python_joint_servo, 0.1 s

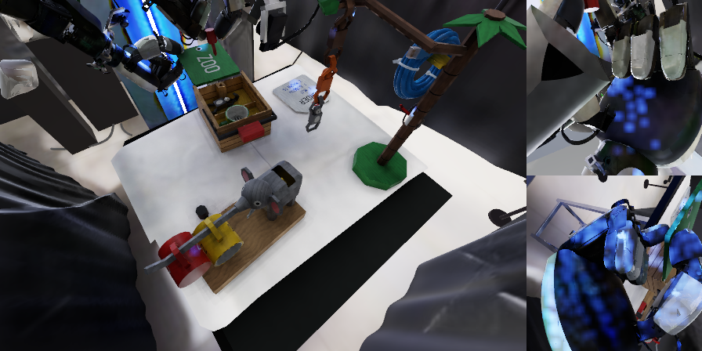R joints -79 -66 21 51 36 20, 125 -10 69, 41 90 14, 2 -16 99, 5, tips 16 87 74, 15 55 78, 15 73 13, 34 72 4, 50 73 -9. L joints 1 -80 70 119 -73 -39, 284 -2 184, -56 34 -76, -45 -89 -6, 13, tips 36 -94 65, 34 -53 67, 19 -73 9, 32 -72 -5, 47 -70 -19. Camera 668 -182 402, -41 33 -85, 60 80 2
right.servo_j([-1.373, -1.150, 0.371, 0.888, 0.635, 0.342])
right.gripper.move(0.005)
right.move_thumb(0.016, 0.087, 0.074)
right.move_index(0.015, 0.055, 0.078)
right.move_middle(0.015, 0.073, 0.013)
right.move_ring(0.034, 0.072, 0.004)
right.move_little(0.050, 0.073, -0.009)
left.servo_j([0.016, -1.391, 1.214, 2.084, -1.280, -0.674])
left.gripper.move(0.013)
left.move_thumb(0.036, -0.094, 0.065)
left.move_index(0.034, -0.053, 0.067)
left.move_middle(0.019, -0.073, 0.009)
left.move_ring(0.032, -0.072, -0.005)
left.move_little(0.047, -0.070, -0.019)

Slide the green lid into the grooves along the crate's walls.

right.servo_j([-1.350, -1.125, 0.379, 0.899, 0.606, 0.348])
right.gripper.move(0.000)
left.gripper.move(0.000)
left.move_thumb(0.036, -0.095, 0.065)
